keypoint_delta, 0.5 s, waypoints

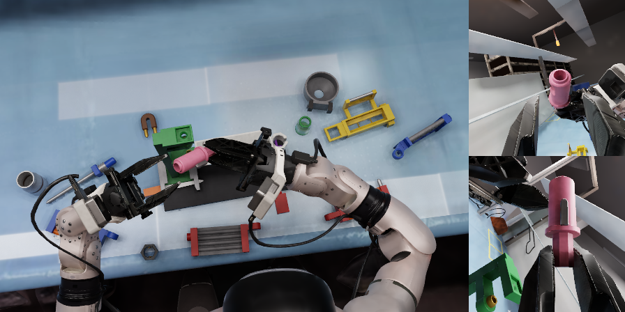R -37 643 195, -93 -33 15, 36 -83 42, 15. L -98 633 156, 84 -43 33, 47 25 -85, 36. Camera 952, 0 96 28, 100 0 0

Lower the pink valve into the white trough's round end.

R505501515504491498492513482 L515516492501511516491515522
